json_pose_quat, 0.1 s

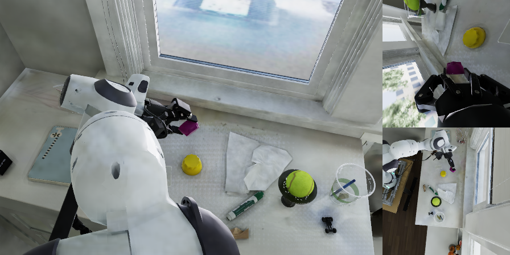R 589 238 76, 52 -59 -62, -37 49 -79, 58. Camera 124 8 761, 54 25 -80, 44 -90 1
{"arm": {"position": [0.589, 0.238, 0.076], "rotation": [0.161, -0.298, 0.848, -0.407], "gripper": 0.058}}

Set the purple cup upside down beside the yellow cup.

{"arm": {"position": [0.570, 0.242, 0.077], "rotation": [0.066, -0.387, 0.817, -0.423], "gripper": 0.018}}
